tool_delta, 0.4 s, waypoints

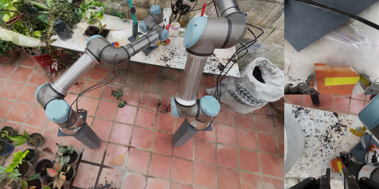R 259 682 1008, -9 100 -2, -100 -9 2, 25. L 203 940 1067, 32 94 6, -18 0 98, 87. Camera 947, 2 87 49, 100 -2 0

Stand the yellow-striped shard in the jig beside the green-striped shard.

R500500500500500500499 L499500501500499500460
